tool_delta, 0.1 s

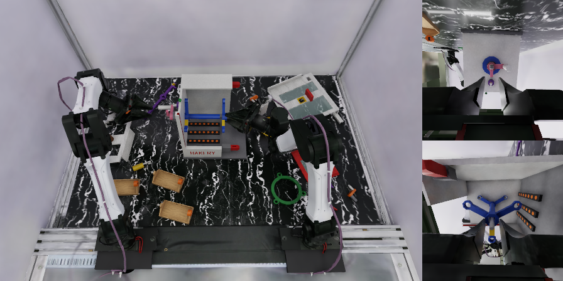R 58 831 605, -86 1 52, 0 100 -3, 31. L -250 804 611, 75 66 -1, -1 3 100, 32. Camera 959, -1 86 52, 100 1 0

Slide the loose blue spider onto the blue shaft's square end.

R491500503501497501469 L500500500500500500499
